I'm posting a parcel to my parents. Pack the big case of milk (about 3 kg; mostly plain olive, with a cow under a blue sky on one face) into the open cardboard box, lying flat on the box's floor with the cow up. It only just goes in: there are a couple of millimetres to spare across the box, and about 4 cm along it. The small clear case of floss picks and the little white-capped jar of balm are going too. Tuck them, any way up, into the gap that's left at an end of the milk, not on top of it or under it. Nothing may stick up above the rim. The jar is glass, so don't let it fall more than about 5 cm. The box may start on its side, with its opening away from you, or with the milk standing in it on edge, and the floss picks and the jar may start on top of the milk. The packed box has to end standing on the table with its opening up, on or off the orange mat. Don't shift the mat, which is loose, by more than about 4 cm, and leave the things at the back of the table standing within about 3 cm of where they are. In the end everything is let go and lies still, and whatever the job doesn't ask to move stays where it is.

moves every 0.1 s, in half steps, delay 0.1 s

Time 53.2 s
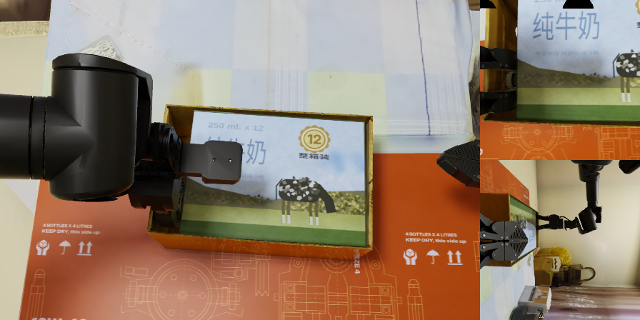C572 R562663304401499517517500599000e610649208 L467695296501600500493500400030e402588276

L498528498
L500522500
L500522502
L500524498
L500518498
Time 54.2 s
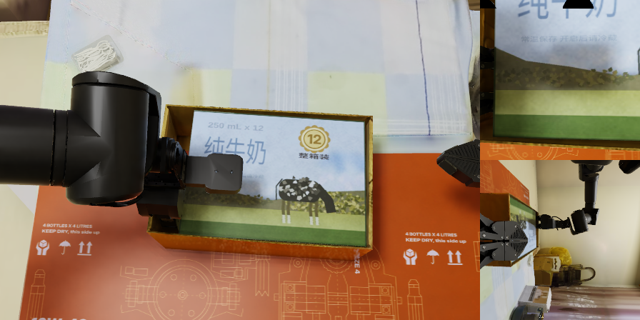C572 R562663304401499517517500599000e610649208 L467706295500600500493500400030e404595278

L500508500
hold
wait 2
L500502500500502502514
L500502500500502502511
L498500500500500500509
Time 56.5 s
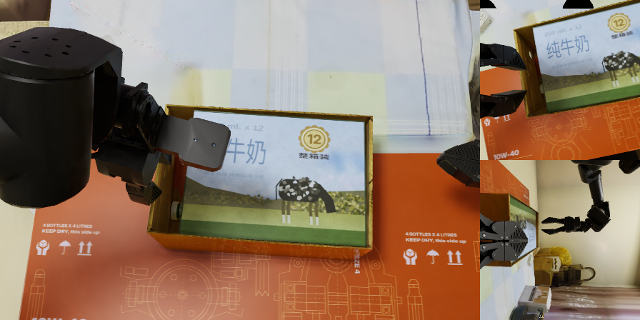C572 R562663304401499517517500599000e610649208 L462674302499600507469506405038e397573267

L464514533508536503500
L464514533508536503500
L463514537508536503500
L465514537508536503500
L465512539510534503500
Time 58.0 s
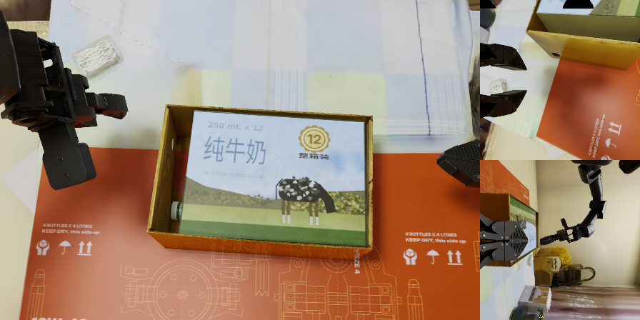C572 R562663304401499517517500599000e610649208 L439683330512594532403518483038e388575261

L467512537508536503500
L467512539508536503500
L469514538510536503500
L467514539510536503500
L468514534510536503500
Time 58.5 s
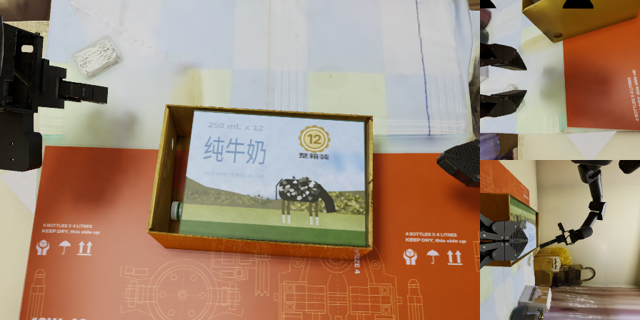C572 R562663304401499517517500599000e610649208 L431686340521591535403515519038e390577264

L469512536510536503500
L468514534508536503500
L469514536510536503500
L469514538510536503500
L471514536510536503500
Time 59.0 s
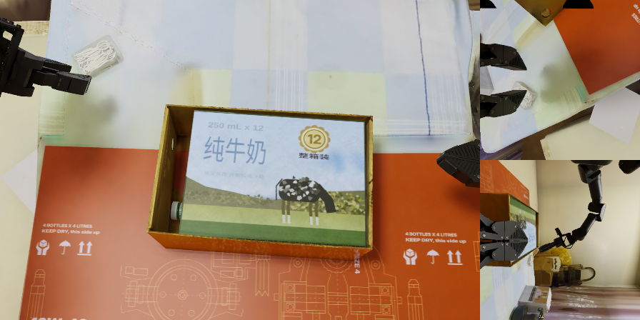C572 R562663304401499517517500599000e610649208 L423689349531589534415509552038e392579266

L472512534508532503500
L480510522506520502500
L483508519506516502500
L487508517504518500500
L485508515504516502500
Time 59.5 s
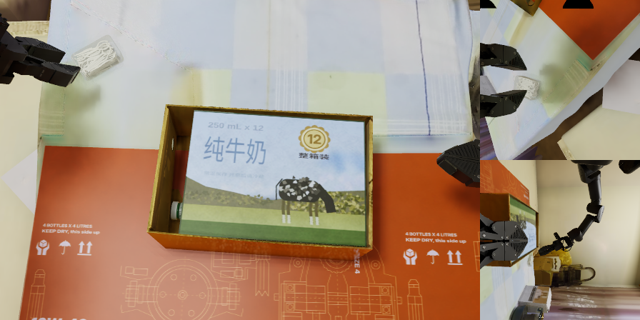C572 R562663304401499517517500599000e610649208 L418691356537587532430503571038e393582268

L489506513504512502500
L493504511502510500500
L493504511502510500500
L491506513504510502500
L491506511504512502500
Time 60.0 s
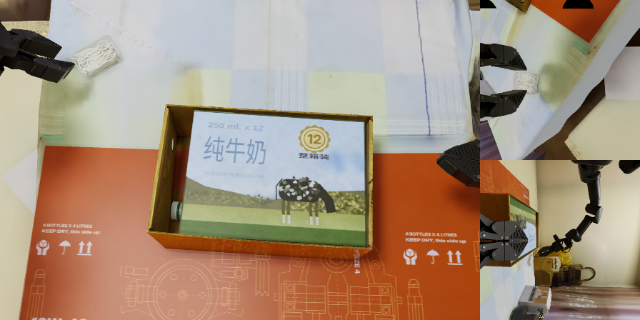C572 R562663304401499517517500599000e610649208 L415692359539587530438501578038e394585270

L494504506502508500500
L498502502
hold
hold
hold
L511514507500498500536
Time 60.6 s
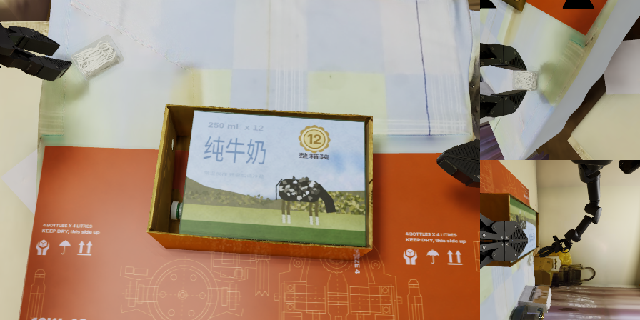C572 R562663304401499517517500599000e610649208 L414693360540587530441499581038e394587271

L519530515500496500536
L527542518500496500528
L525542518500496500511
L521534515
L515528513
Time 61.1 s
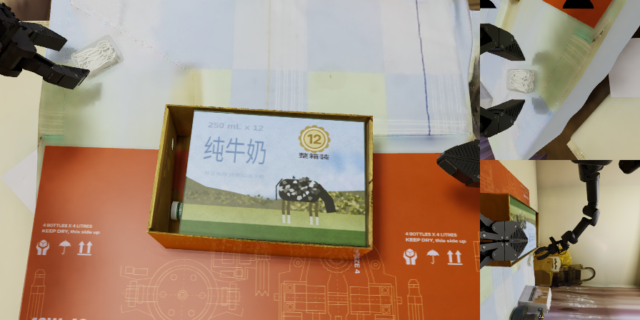C572 R562663304401499517517500599000e610649208 L419701363539587531439499579074e399592274

L511524511
L511520509
L509516507
L509512507
L509512507
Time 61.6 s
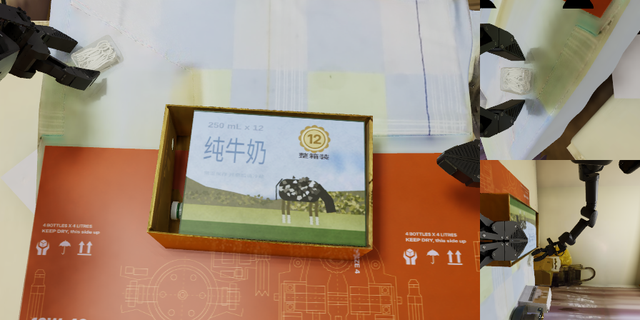C572 R562663304401499517517500599000e610649208 L421706365539587531439499579074e402596277

L509512507
L508514505
L506510504
L504504502
L504500502
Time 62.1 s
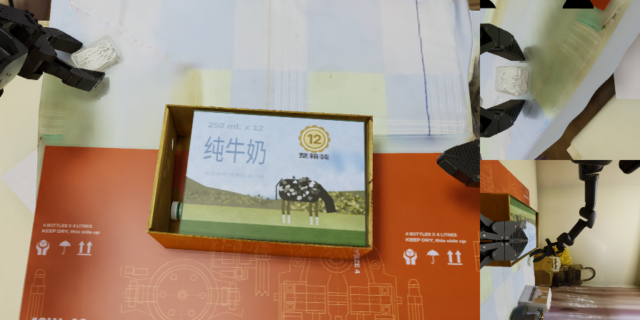C572 R562663304401499517517500599000e610649208 L422709366539587531439499579074e404599278

L504498502
hold
hold
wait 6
L500500500500500500460
L500500500500500500460
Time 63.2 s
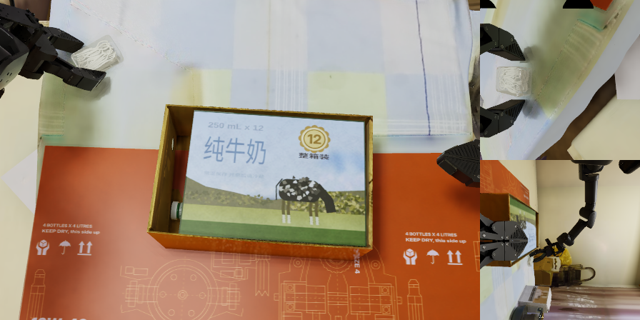C572 R562663304401499517517500599000e610649208 L423709366539587531439499579070e404599278

L500500500500500500460
L498500500500500500460
L498500500500500500460
L500500500500500500460
hold
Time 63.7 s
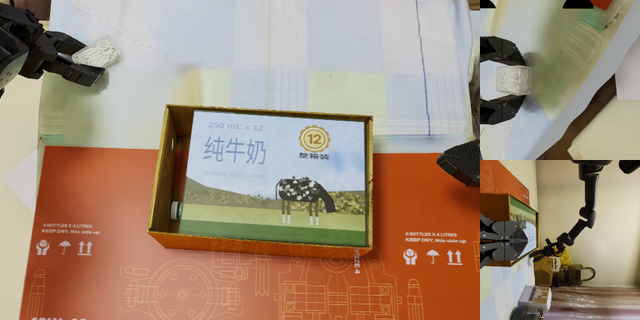C572 R562663304401499517517500599000e610649208 L423709366539587531439499579053e404598278

hold
L498474500
L500446500
L506424496499488492490
L515422489501480482490
L521438480500474478490
L526452478500472476490
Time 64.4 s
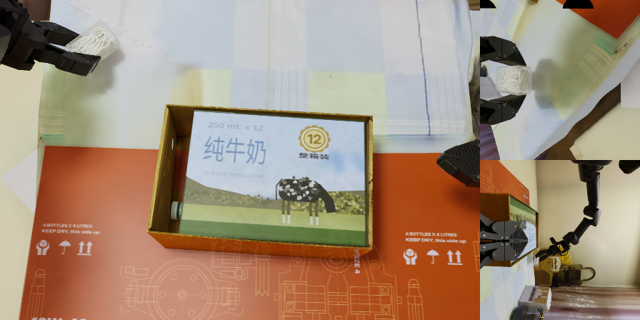C572 R562663304401499517517500599000e610649208 L425695365543583535431505572053e399589274

L530460474498472474490
L530460476498470472490
L530458476500470474490
L528458476500472474490
L530458476498472474490
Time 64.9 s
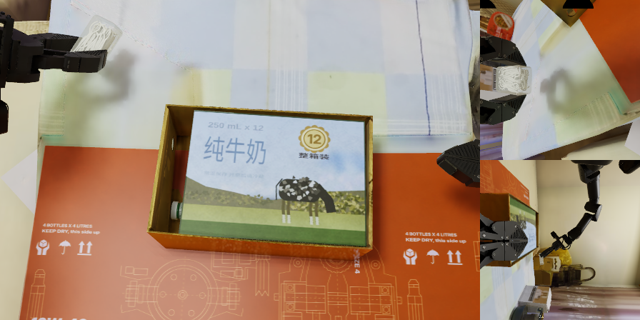C572 R562663304401499517517500599000e610649208 L431685359549573547417523551053e387585264

L530458478498470474490
L532460476496470474490
L530464476494470474490
L530466476490472477490
L530470476486472479490
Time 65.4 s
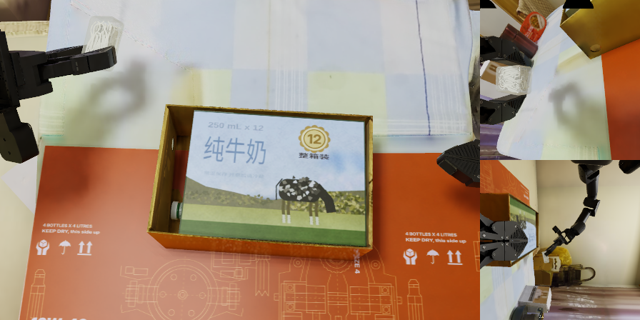C572 R562663304401499517517500599000e610649208 L438677353549565558414544525053e378586253

L530472478484472479490
L530472476484472479490
L528474476484472479490
L530474476482472479490
L530474476482472479490
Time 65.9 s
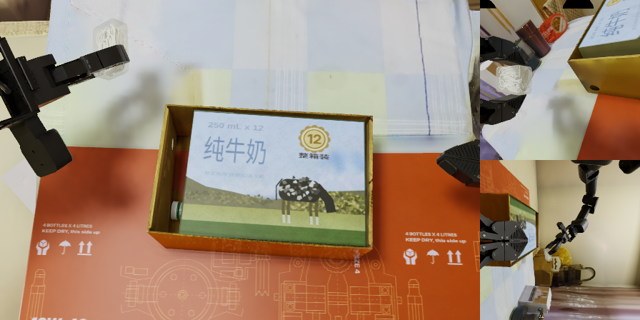C572 R562663304401499517517500599000e610649208 L444671347545565561421561494053e374588248

L530472476484474479490
L526478478483478481490
L523482480485482485490
L517484487489486489490
L511490491493492492490
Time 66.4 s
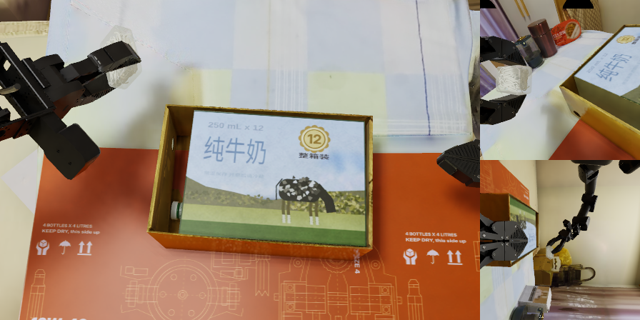C572 R562663304401499517517500599000e610649208 L450666341543567560435569468053e372589244

L510492493494494494490
L509492491489492493490
L511492491489492493490
L510490493491494493490
L511492491491494493490
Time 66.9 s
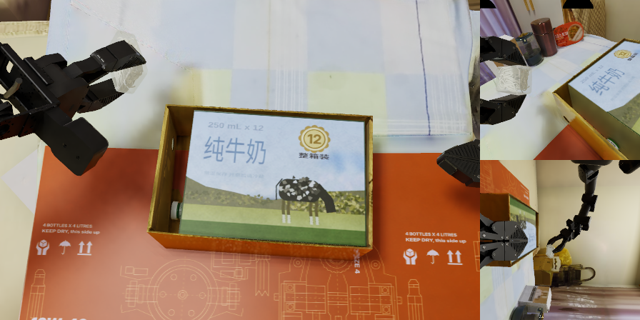C572 R562663304401499517517500599000e610649208 L453665339543570557443570458053e372589244

L508494493494496494490
L504496498
hold
hold
hold
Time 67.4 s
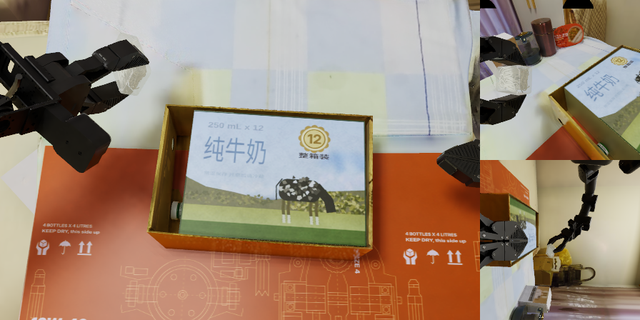C572 R562663304401499517517500599000e610649208 L454664338544570556446570454053e372589244

L511494489487492493490
L521490480475486484490
L528486478470486480490
L526488478470484480490
L524488478473484482490
L526488476471484482490
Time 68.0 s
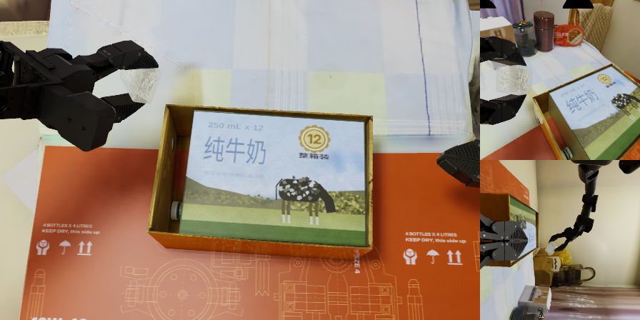C572 R562663304401499517517500599000e610649208 L460661333549575545463564433053e373588246

L528490476470486480490
L526492476470488480490
L524498476468492480490
L526498478468494478490
L524502478470496476490
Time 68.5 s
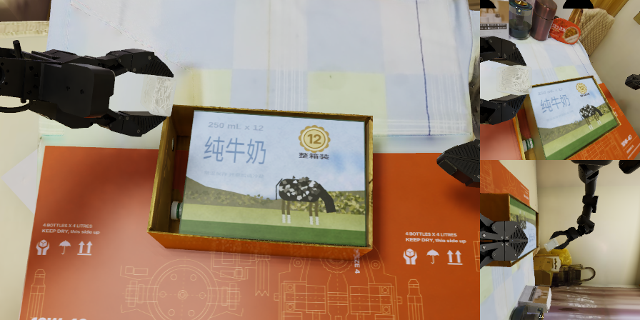C572 R562663304401499517517500599000e610649208 L467659326559575529482547414053e374588248

L524504476470500476490
L524508476468500476490
L524506478468500476490
L524508476468500476490
L524508476468500476490
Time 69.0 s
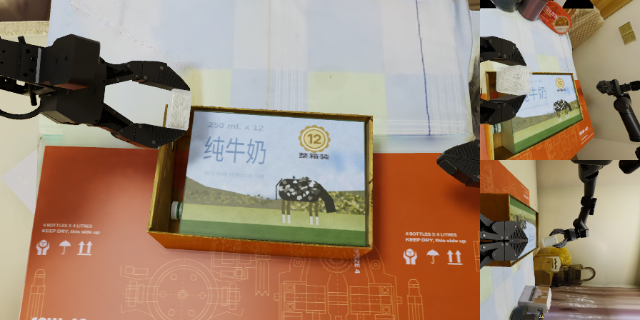C572 R562663304401499517517500599000e610649208 L474659319575566509490524403053e376592252

L524508476468500478490
L524508478470500478490
L517516485481500485490
L507526491489500493490
L506524494492500495490
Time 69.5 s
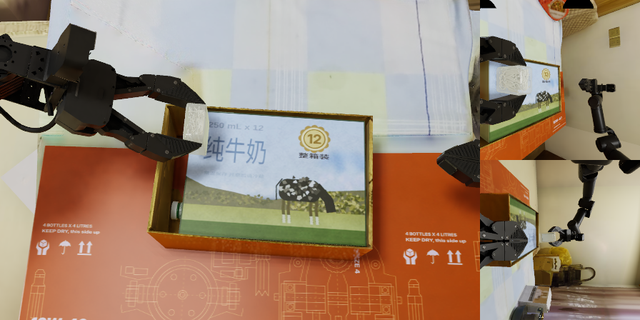C572 R562663304401499517517500599000e610649208 L480661314585552495493503400053e378597256

L504518494494500496490
L502516496
L502516498
L500518500
L500518500
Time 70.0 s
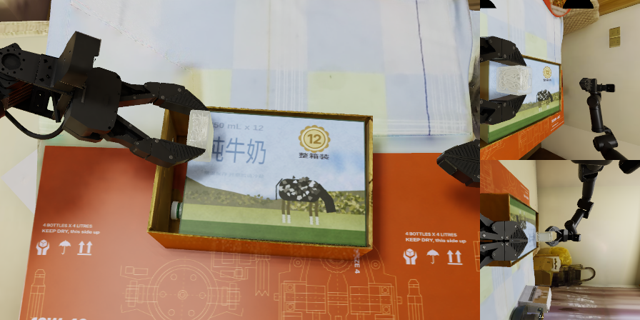C572 R562663304401499517517500599000e610649208 L480665314586550494493500400053e379600258

L500514500
L500508498
L498504498
hold
hold
L500502498500500500521
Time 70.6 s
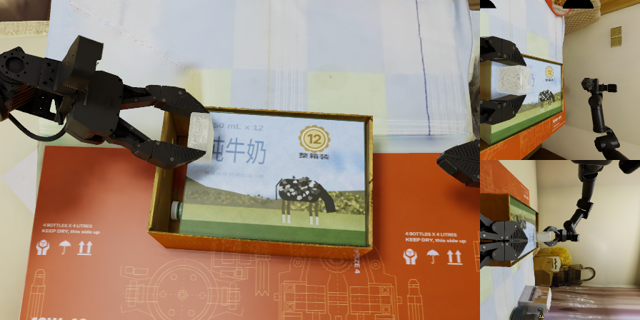C572 R562663304401499517517500599000e610649208 L480667314586550494493500400053e380600258

L500502498500500500521
L500502500500500500519
L500502500500500500509
hold
hold
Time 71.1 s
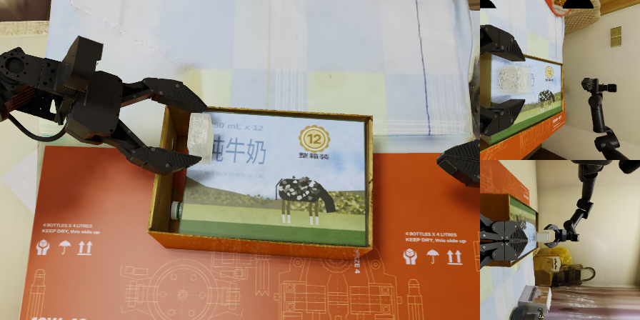C572 R562663304401499517517500599000e610649208 L480667314586550494493500400072e380600258

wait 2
L500502500501500508500
L500502500501500516500
L502496498502502526500
L502494498504502534500
L502492500505502536500
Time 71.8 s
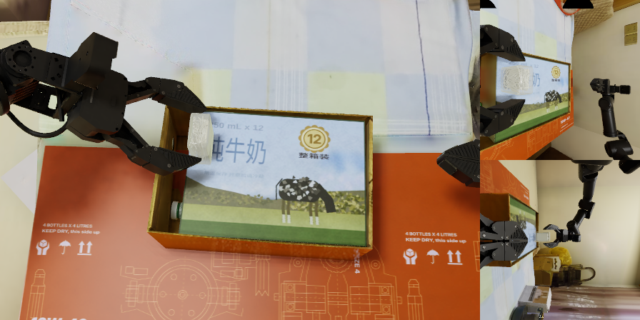C572 R562663304401499517517500599000e610649208 L480668314578562494493499400072e381595259

L502492498505502536500
L502494498503502538500
L502494498503502538500
L502494500505502536500
L500494500505500536500
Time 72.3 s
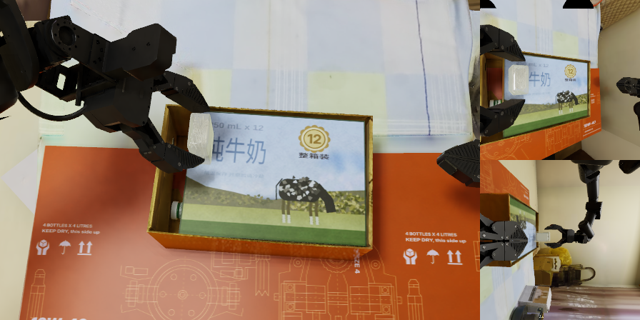C572 R562663304401499517517500599000e610649208 L479668314554584495493499400072e388582264

L500494500503500536500
L500492500503502538500
L500494502505502538500
L502494502505502536500
L500494502505500536500
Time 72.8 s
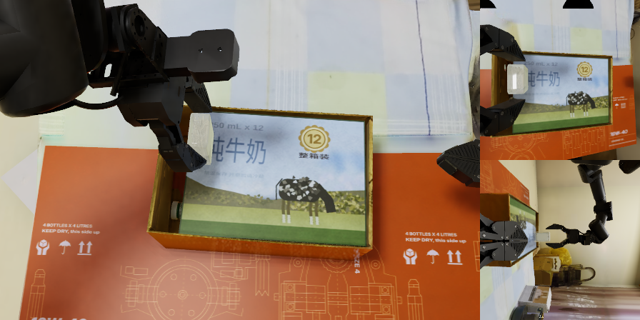C572 R562663304401499517517500599000e610649208 L479668313523597497492499400072e404569270

L498494502504500534500
L500494502504500526500
L500496502501500518500
L500496502501500510500
hold
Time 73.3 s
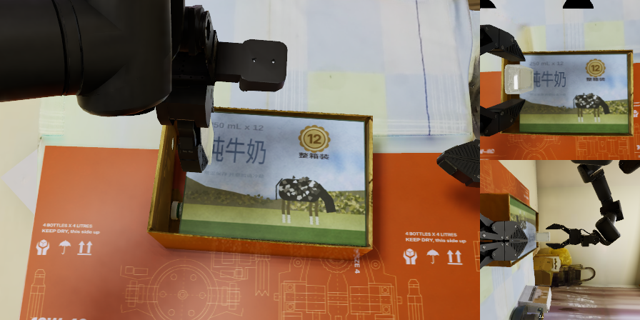C572 R562663304401499517517500599000e610649208 L479667314501600500492500400072e420563274

hold
hold
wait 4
L496500500500500500460
L492500501500500500460
L494500500500500500460
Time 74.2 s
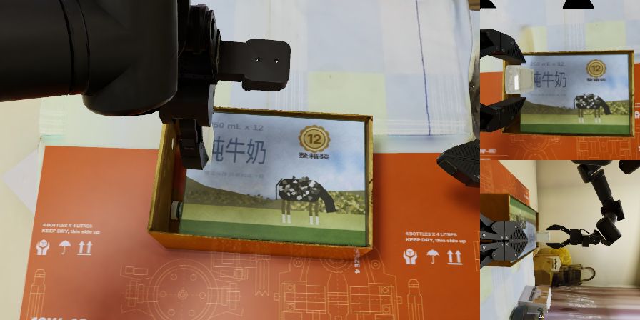C572 R562663304401499517517500599000e610649208 L479667314500600500492500400059e421562273

L498500500500500500460
L488494499500498500460
L474488500500496500460
L460490501
L452496501
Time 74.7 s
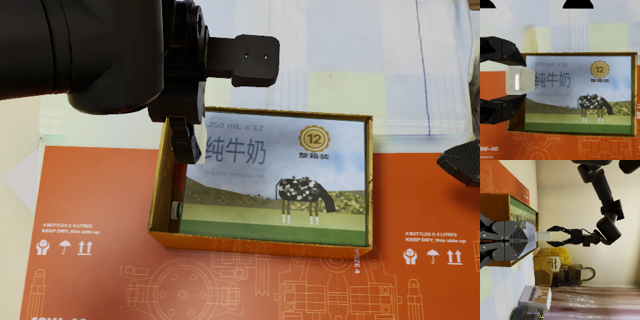C572 R562663304401499517517500599000e610649208 L475665314500600500494500400052e418562272

L458514499
L466526498
L482548497
L494564496
L500572494
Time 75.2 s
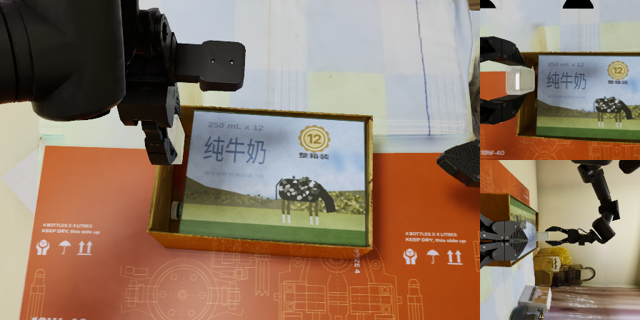C572 R562663304401499517517500599000e610649208 L467671314500600501495501400052e412564271

L500572496
L500566498
L500558498
L500544498
L500536498
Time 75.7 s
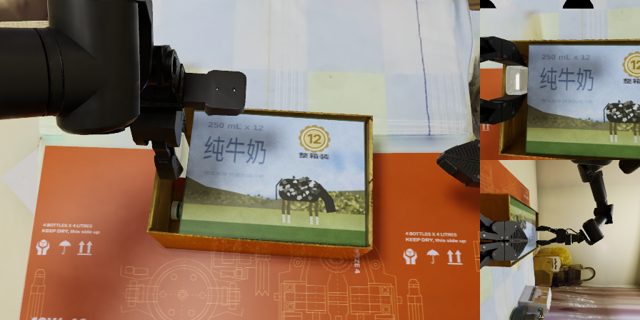C572 R562663304401499517517500599000e610649208 L467686314500600500495500400052e413572276

L500532500
L500528500
L500520498
L500516500
L500516500
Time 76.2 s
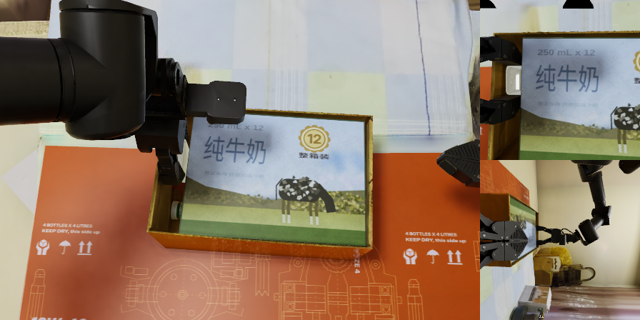C572 R562663304401499517517500599000e610649208 L467692314500600500495500400052e414576278

L500518500
L500518500
L500514500
L500508500
L500504500
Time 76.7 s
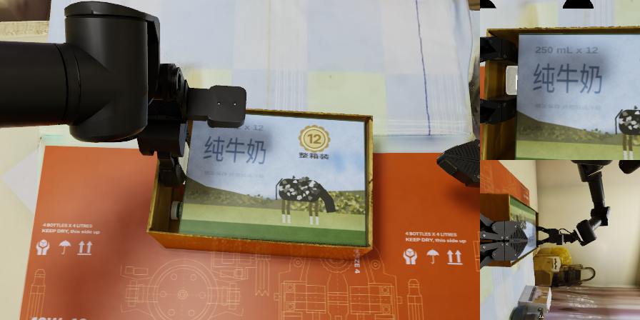C572 R562663304401499517517500599000e610649208 L467695314500600500495500400052e414578279

hold
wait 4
L500502500500500500514
L500502500500500500511
L500500500500500500510
hold
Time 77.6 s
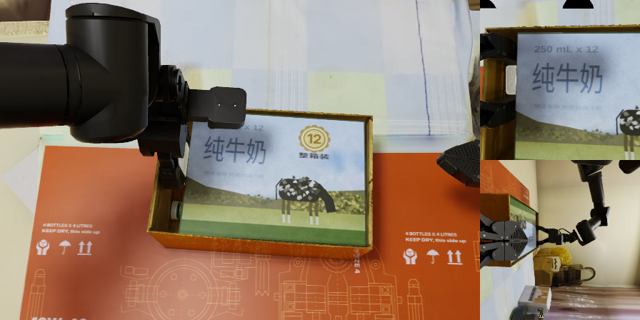C572 R562663304401499517517500599000e610649208 L467696314500600500494500400060e414578279

hold
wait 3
L500478500
L500456500
L502428502
L502412500
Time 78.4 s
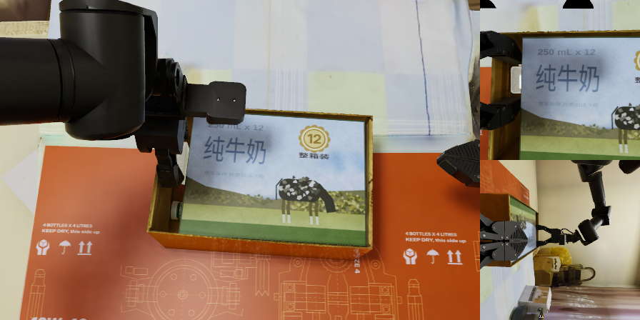C572 R562663304401499517517500599000e610649208 L467690314500600499494499400062e413575277

L494406504500500496500
L486410507500498494500
L461438517501496486500
L445464520503496480500
L447486512499494484500
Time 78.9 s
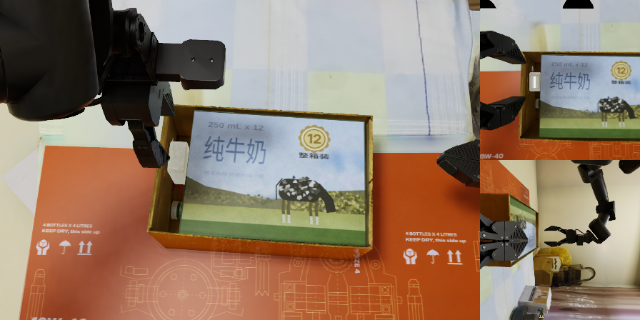C572 R562663304401499517517500599000e610649208 L463671316507600500495500400062e405567269

L460488507499496486500
L465488509499498488500
L463488511499496488500
L473490510499498490500
L478492508501498492500
